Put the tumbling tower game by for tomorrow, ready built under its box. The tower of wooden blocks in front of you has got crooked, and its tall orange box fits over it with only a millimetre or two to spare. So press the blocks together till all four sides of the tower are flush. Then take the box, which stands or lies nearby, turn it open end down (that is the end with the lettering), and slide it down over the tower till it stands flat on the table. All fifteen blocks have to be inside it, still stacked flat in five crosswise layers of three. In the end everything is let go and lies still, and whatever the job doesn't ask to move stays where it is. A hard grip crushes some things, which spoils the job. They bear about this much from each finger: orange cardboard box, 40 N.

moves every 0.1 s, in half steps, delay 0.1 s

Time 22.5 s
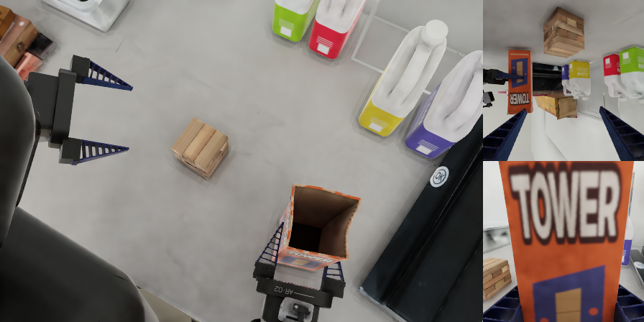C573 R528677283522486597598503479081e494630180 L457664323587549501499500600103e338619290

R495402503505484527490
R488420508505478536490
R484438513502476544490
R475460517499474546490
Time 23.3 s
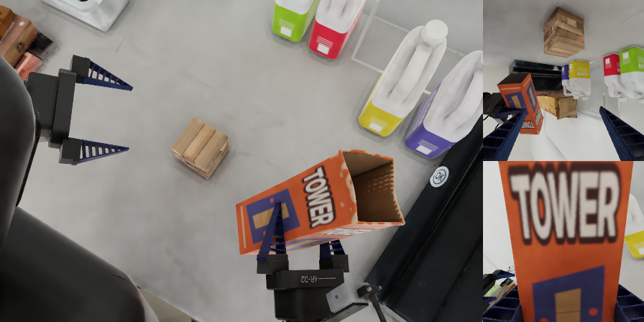C573 R521658289497492600578562508081e517613172 L457664323587549501499500600103e338619290

R467512528492476547490
R465512529490476546490
R466506531487476545490
R466500531485478546490
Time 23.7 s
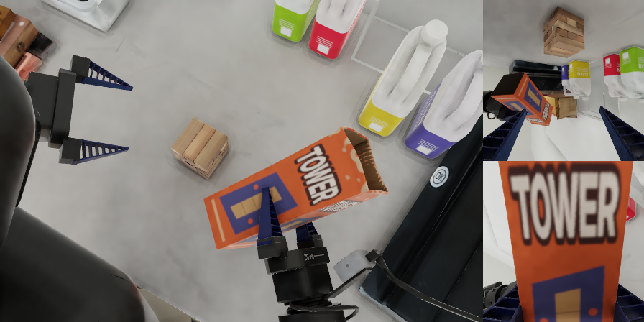C573 R514660295481495598549586513081e530613180 L457664323587549501499500600103e338619290

R465494532484478547490
R463490533481478546490
R461488534482480543490
R460488532480480544490
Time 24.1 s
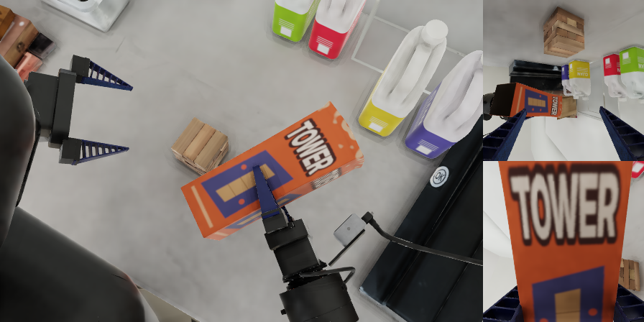C573 R507658302468500595515599505081e540611189 L457664323587549501499500600103e338619290

R461488534477480543490
R464488534476482541490
R463490533475482542490
R462494531472482541490
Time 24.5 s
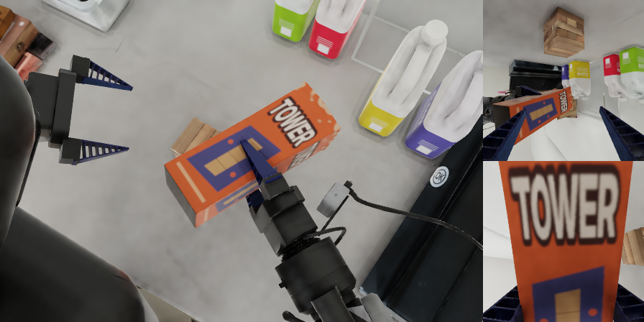C573 R498656309454504589481597486081e547610200 L457664323587549501499500600103e338619290

R465496532471482540490
R465494532470482538490
R465494533467484537490
R465492533466484538490
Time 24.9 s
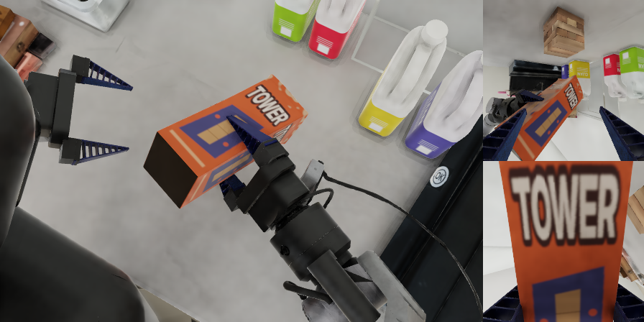C573 R491655316442508581457581461081e552609212 L457664323587549501499500600103e338619290

R466490531465484536490
R468486530465486533490
R469484527463486533490
R471490526460486532490
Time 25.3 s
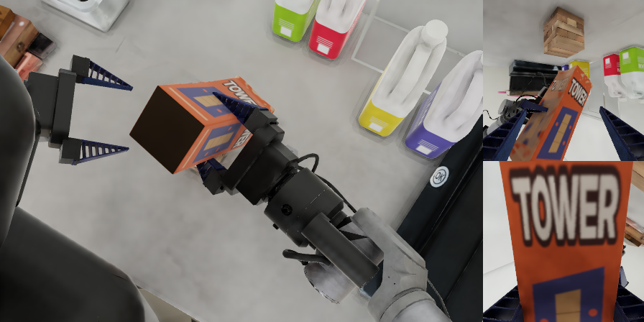C573 R484652322430512571444552436081e555606225 L457664323587549501499500600103e338619290

R474492524462486531490
R479502520463488528490
R484510517461490525490
R489516510467492519490
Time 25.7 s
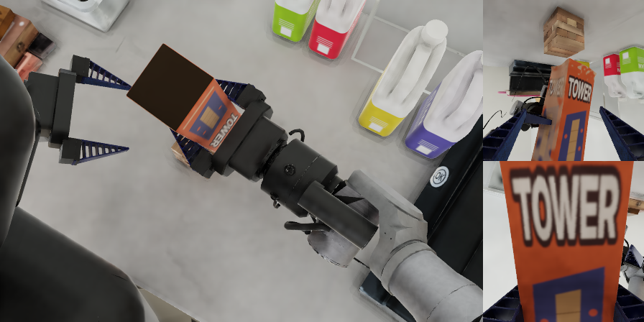C573 R479652326422515560442517420081e556603237 L457664323587549501499500600103e338619290

R493518508474492515490
R497516504483494511490
R501512502491498505490
R502508499495500503490
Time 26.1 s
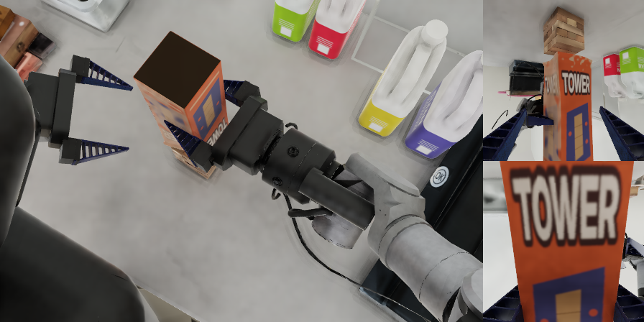C573 R478655327418517555445501417081e555603243 L457664323587549501499500600103e338619290

hold
hold
hold
R503500489506500504490
R505502479513500504490
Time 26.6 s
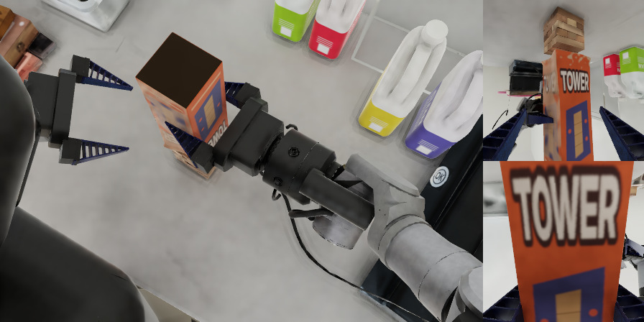C573 R478655326418514555445502416081e554604242 L457664323587549501499500600103e338619290

R508506471518500504490
R509504469520500503490
R510506470520500503490
R508504471518500504490
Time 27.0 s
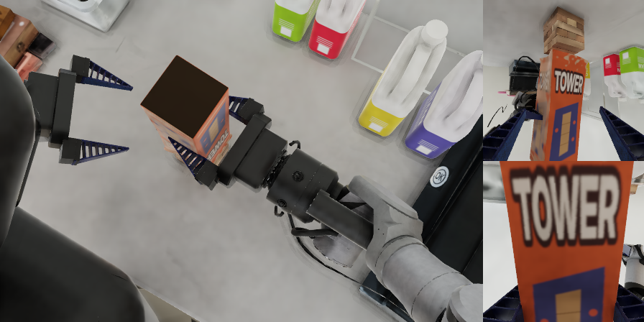C573 R479656320417506556445511417081e553608239 L457664323587549501499500600103e338619290

R507504478513502504490
R505504484510502502490
R503508492
R501512497
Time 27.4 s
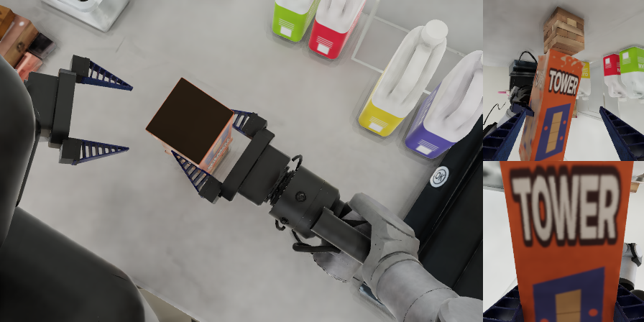C573 R480657316417499556444517419081e552612237 L457664323587549501499500600103e338619290

R500514500
R500516500
R491510505
R484504508
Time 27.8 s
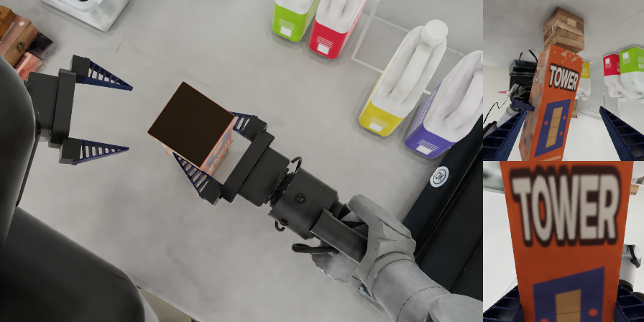C573 R480660317417499556444518419081e551614238 L457664323587549501499500600103e338619290

R479502515495500494490
R477502521488500486490
R476500519486500485490
R477500516486502485490
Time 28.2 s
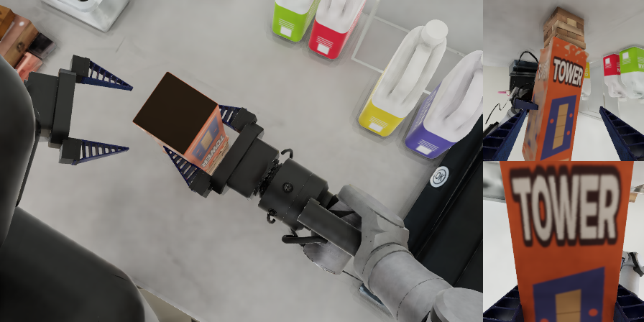C573 R475661320418510557445516418081e552611239 L457664323587549501499500600103e338619290

R486500507491500491490
R502496508
R511500512
R511498512
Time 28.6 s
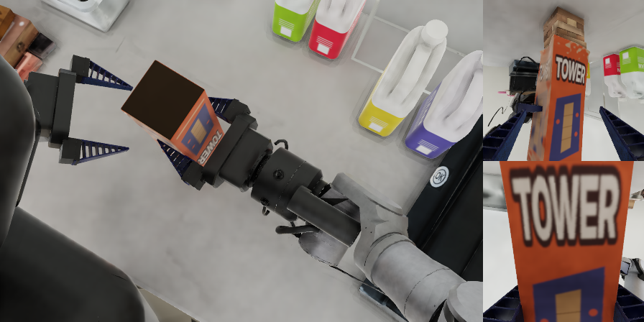C573 R475661323419515556446515417081e553608241 L457664323587549501499500600103e338619290

R507502510498500501490
R506506508496500502490
R505506506496500502490
R506506508495500503490
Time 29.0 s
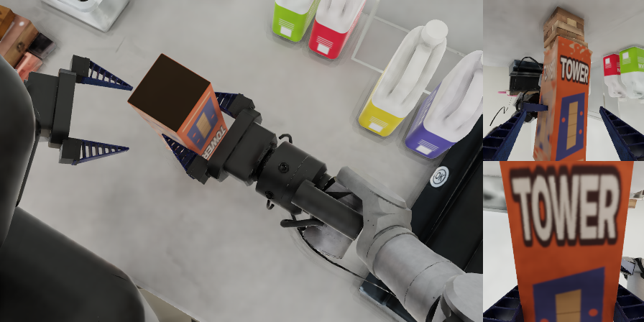C573 R476661325419516556446512417081e553608242 L457664323587549501499500600103e338619290

R505506509496500505490
R506504508496500505490
R505504504
hold
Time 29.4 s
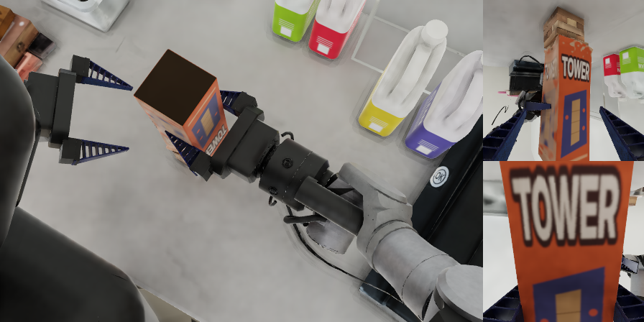C573 R477662326418515555445508417081e552609244 L457664323587549501499500600103e338619290

hold
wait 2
R502500481500496500490
R504500464500494500490
R510502468505496502490
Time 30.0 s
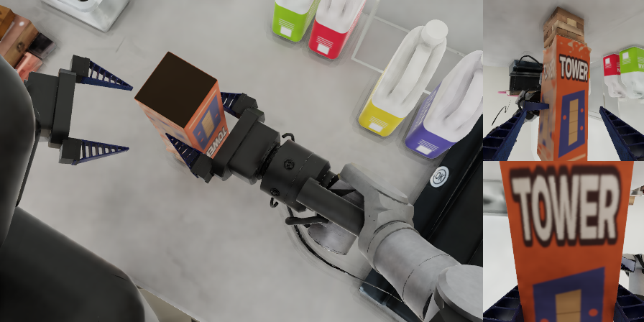C573 R477662323417515553447508416081e552609243 L457664323587549501499500600103e338619290

R510504477513498507490
R513510482514500511490
R513512482514500511490
R515508499506500504490
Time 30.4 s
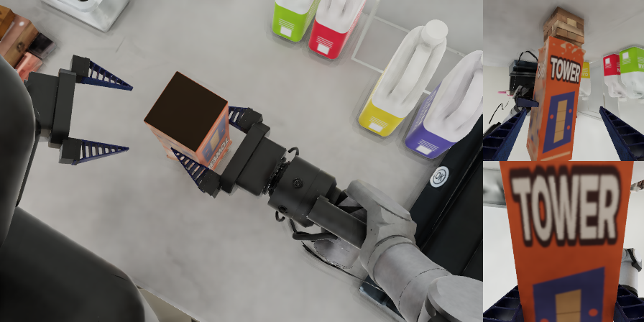C573 R479663318415503553448513416081e550613242 L457664323587549501499500600103e338619290

R515504517
R514500522495500503490
R513502520490500507490
R513504520488500506490
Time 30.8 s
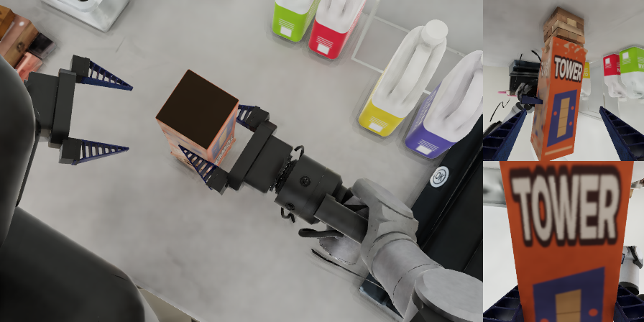C573 R482663322415503553447508415081e549615244 L457664323587549501499500600103e338619290

R513504520486500507490
R499502516493500504490
R489502510
R486500507
